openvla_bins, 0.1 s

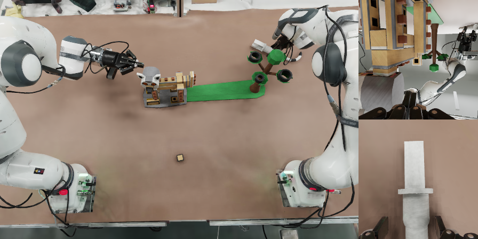R 523 -389 1215, -28 14 95, 47 -84 26, 65. L -176 -253 980, 98 20 -8, 21 -92 34, 1. Camera 1032, -1 -35 -94

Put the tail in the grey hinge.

128 128 128 128 128 128 192 128 128 128 128 128 128 0
